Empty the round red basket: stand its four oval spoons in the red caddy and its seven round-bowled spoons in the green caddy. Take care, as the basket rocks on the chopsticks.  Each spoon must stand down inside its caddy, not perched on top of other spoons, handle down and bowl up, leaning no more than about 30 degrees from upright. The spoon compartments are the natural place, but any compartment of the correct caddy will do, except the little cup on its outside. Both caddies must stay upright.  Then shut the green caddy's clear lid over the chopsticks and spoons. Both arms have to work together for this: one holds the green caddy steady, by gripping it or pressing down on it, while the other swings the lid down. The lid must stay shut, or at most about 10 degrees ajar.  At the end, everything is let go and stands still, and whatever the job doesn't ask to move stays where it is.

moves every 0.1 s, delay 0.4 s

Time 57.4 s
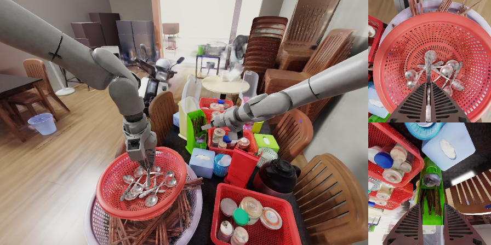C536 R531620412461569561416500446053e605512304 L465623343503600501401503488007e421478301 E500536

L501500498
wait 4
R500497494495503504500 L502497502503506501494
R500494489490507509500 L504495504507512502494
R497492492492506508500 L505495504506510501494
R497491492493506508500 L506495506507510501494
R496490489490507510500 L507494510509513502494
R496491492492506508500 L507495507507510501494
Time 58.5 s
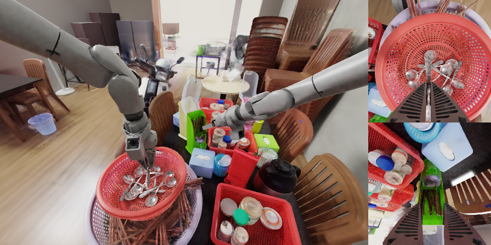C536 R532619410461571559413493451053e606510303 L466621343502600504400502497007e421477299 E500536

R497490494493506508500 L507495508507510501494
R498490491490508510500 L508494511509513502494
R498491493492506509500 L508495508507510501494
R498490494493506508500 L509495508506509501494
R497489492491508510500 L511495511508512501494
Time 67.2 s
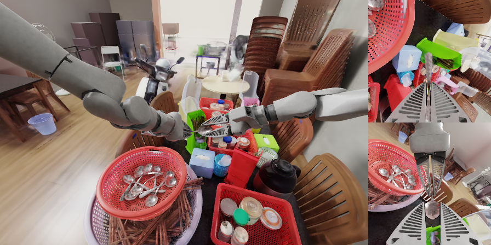C536 R521599377421553530492442581034e624520283 L505605379548565559491437577016e423479302 E500536

hold
R503498499 L498496496
R507496499 L495492493
R510496498 L492490491
R511497497 L491490492
R512497498 L492490492
R511497498 L492490492
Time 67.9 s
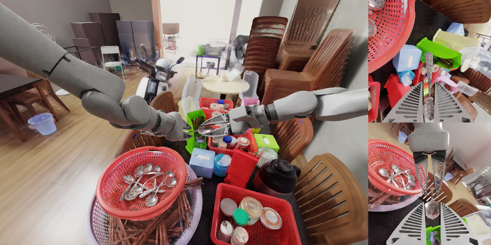C536 R522598377421553530492441581034e625520282 L505604378548565559491437577025e422478301 E500536

R511499502501499496490 L492497492499498501500e489499492
R512501506501498492490 L491505492497497501500e492501496
R512503509501497490490 L490510490495496501500
R512502509502497489490 L490511490495495502500
R507501506501499493490 L494506494497497502500
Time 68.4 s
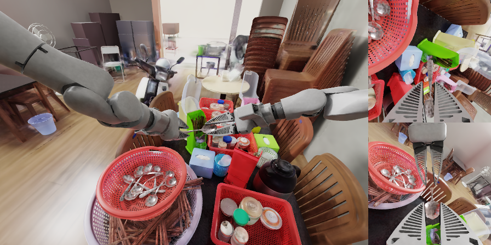C536 R526596376421553530492442581034e626519280 L501600374548565559491437577025e419474296 E500536

R508500506501499494490 L495505494498498502500
R510502506501498492490 L492507492497497502500e496501499
R512501509501498491490 L491508491496496502500e496502499
R512500509501497490490 L490509490495495501500
R509500507501498493490 L493507492497497501500
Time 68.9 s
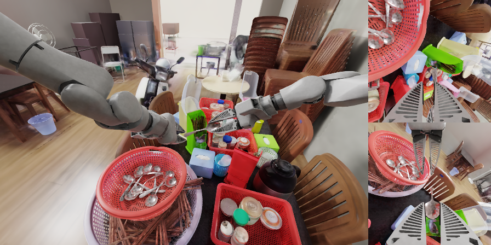C536 R530596379427563528481442580034e624515282 L498603370542570558488441580025e417474294 E500536

R509499507502498493490 L493506493497497501500
R512501507502498491490 L492507492496497502500
R513500509501498491490 L491507491496497502500
R513500509501498491490 L491508490496496502500
R510500507501498493490 L493507491497497501500
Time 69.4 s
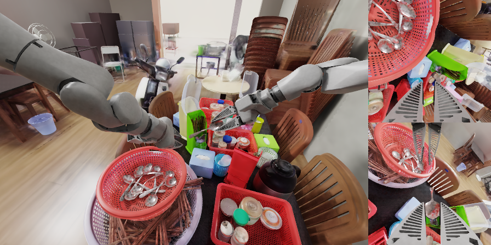C536 R535597382436572526470445578034e621510286 L493607365537575555485446583025e417474294 E500536

R511500507501498492490 L493506492497497502500
R513500508501498491490 L490508491497496502500
R513499509502498491490 L491507491497497502500
R513499508502498491490 L490508490496497502500
R512499507501498492490 L491507492496497502500
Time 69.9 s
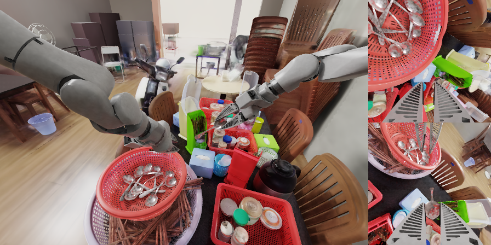C536 R539597384444579525461449577034e619506288 L490610361532579553482450585025e417473294 E500536

R512499507501498492490 L492508491496497502500
R513500507501498491490 L492508490496496502500
R514500507502498491490 L491508490496496502500
R514499508502498491490 L491508490497496502500
R512499506501498493490 L492507492497497501500
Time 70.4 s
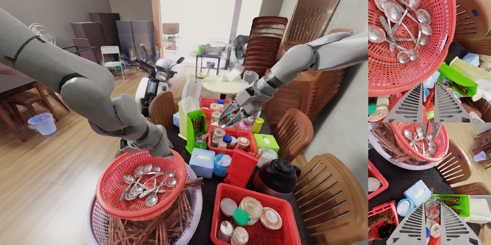C536 R545596387454586524452454575034e615502291 L486613357527582550479454587025e418473294 E500536

R512500505501498492490 L492507492497497501500
R513500505501498491490 L491509490496496502500
R514499506501498490490 L490509490496496503500
R515499507501498490490 L490509491496497502500
R511499505501498493490 L492506495497497501500
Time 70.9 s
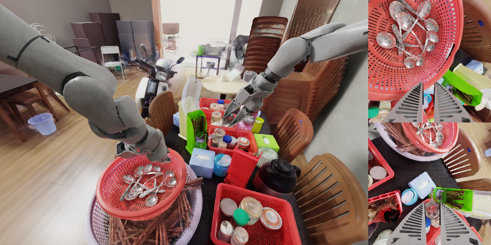C536 R550596390466591524443460572034e612499294 L482617352522586546475459588025e420472294 E500536

R512499505501498493490 L491507493496496502500
R514500504501498491490 L491509492496496502500
R515500504502498490490 L491509492496496502500
R515500504502498490490 L490509491496496502500
R511500502501499493490 L492506495498497502500
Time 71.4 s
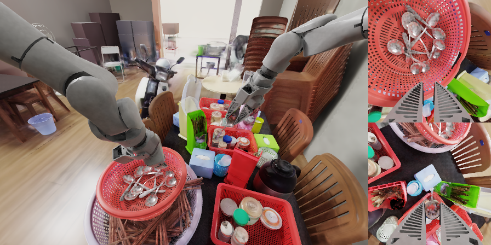C536 R555596392478595524436468570034e608495296 L478620347516590541471464589025e421472295 E500536

R511500501500498492490 L493506496497497502500
R514501501500498490490 L492508494496496502500
R515501503501498489490 L491510492495495502500
R515500503502498490490 L491510492496496502500
R514501500501497489490 L491510493496496503500
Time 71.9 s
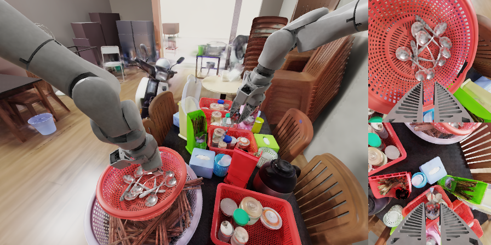C536 R559595393489596525430475567034e604492297 L474623344512592537468468589025e422473296 E500536

R515500499501497489490 L491510492495495503500
R514501498501497488490 L491510493495495503500
R512500499501498490490 L493509495496496502500
R512501496501498492490 L494509495496496502500
R515502493501498492490 L494510494496496502500
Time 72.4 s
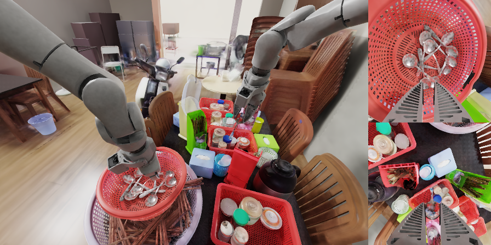C536 R565596393504597526424486564034e600489299 L470628340506595531463474589025e425474299 E500536

R514502492501499493490 L494510494496496502500
R512501493501499493490 L494509495496496502500
R509500496501499495490 L497506497497497501500
R505501495 L498504498498498501500
R504502493 L499504499
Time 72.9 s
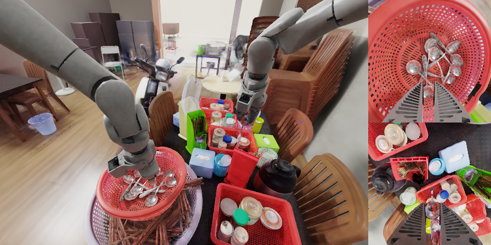C536 R570597390517595527421497561034e597485299 L467632337500597524458478588025e429475301 E500536

R503502492 L499504499498498501500
R503501494e509502495 L498504499498498501500
R503501495e509503496 L498503499
R502502494 L499503498498499500500
R503502494 L499503499498498501500
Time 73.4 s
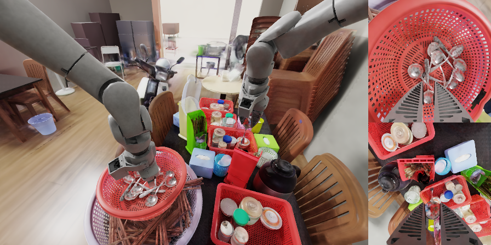C536 R572598386521594527420501560034e596483298 L466634335497598521455480587025e431477303 E500536

R503501496 L498503500
R503501496 L499503500
R503501497 L498502500499499500500
R503500498 L498502500
R502500499 L498502500
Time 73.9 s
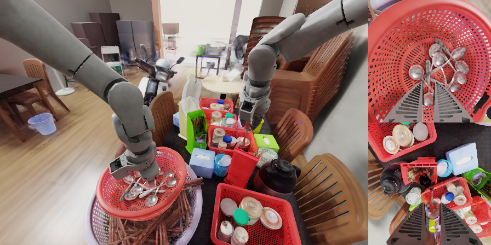C536 R572598383521594528420500560034e599483296 L466635335496598518454482587025e432478304 E500536

R502500499e506504498 L498502500499499501500
R503501499e507504498 L498502501
R502502498 L499502500
R502502498 L500502499
R502501498 L500502499499498500500
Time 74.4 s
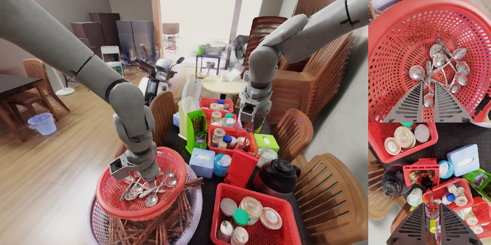C536 R572599381522594528420501560034e599483295 L465636335496598517454483587025e433478305 E500536

R502501498
R503500499
R503500499 L499501500
R503500499
R503501499
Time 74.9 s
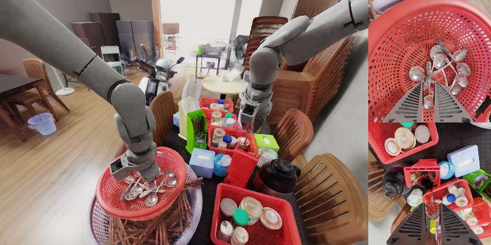C536 R572599380521594528420500560034e601483294 L465637334495599516452484586025e433479305 E500536

R503501499e506504498 L499502500
R503500499e506504498 L499502500499499501500
R502501499
hold
hold
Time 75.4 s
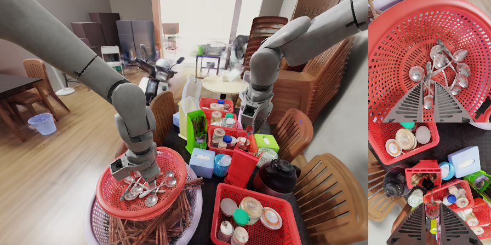C536 R572600379521594528420500560034e601483294 L465637334495599516452484586025e433479306 E500536

hold
hold
hold
hold
hold
hold
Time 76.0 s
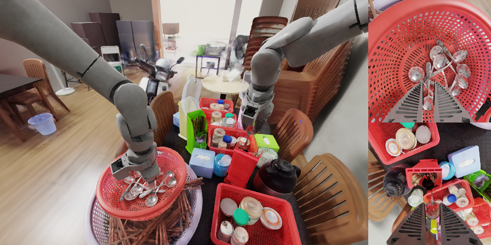C536 R572600378521594528420500560034e603484293 L464637335494599515452484586025e434480306 E500536

R500503497499500503490 L500506501
R501507494499501505490 L499512501
R502509493499501507490 L499515503
R501508494499500507490 L498516504502500499500
R500507494499500507490 L499516505
R500507493499501507490 L499516502
R500505495500501505490e514511493 L499510503
R500507500499500503490e510514499 L499507503
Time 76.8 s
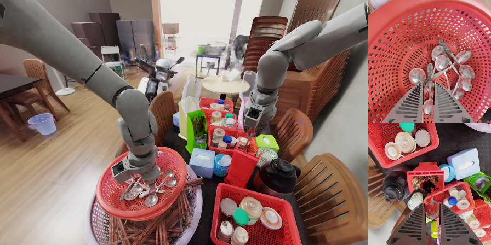C536 R573602376516595527421496561034e607486291 L464642334494599514451485586025e435482308 E500536

R501511503497500503490 L500506505
R503515503496499503490 L499507505
R503515504496499503490 L499507504
R502515505497499503490 L499506504
R501515505497500503490 L499506504
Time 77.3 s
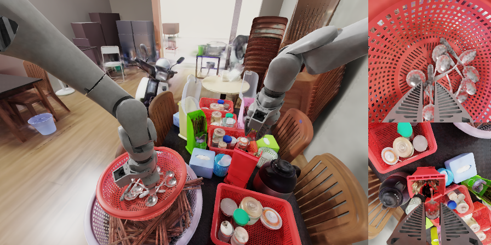C536 R574606375508596525422491562034e612491289 L464647334495599515451485586025e435487311 E500536

R500515504496500503490 L499507504
R499511503497499503490 L499505504
R499512502497499502490 L499503504
R498513502 L499501504
R498516501498500500490 L500500503
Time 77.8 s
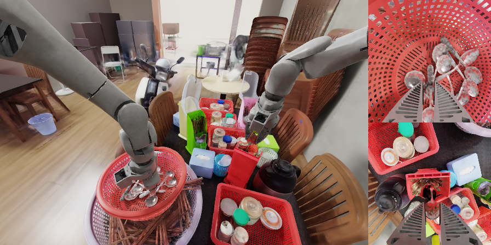C536 R576613377505598519422492562034e612497292 L464650335495599515451485586025e435489312 E500536

R498516502497500500490 L500500504
R498515503 L500500504
R498516500497500501490 L499500503
R498515501497500501490
R497510501
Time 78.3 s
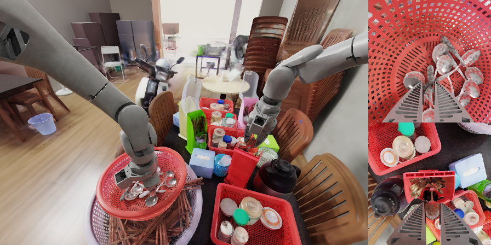C536 R577620378504599515422494562034e610502296 L464651335495599515451484586025e435490312 E500536

R497510500498500500490 L500500500500500500474
R497512500 L500500500500500500474
R498515499498500499490 L500500500500500500491
R498515500498500499490 L500500500500500500491
R497515501498500499490 L500500500500500500491
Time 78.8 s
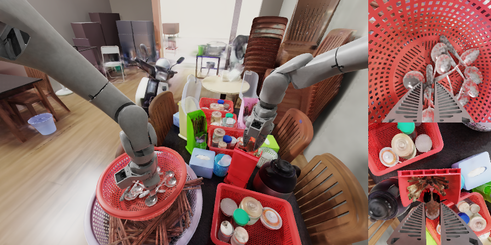C536 R578626378504599511422496562034e608506300 L464651336495599515451484586018e435490312 E500536

R498516500498500499490
R498516499497499499490
R498512499
R497506499499500500514 L500496500
R497501499500500501512 L500491500
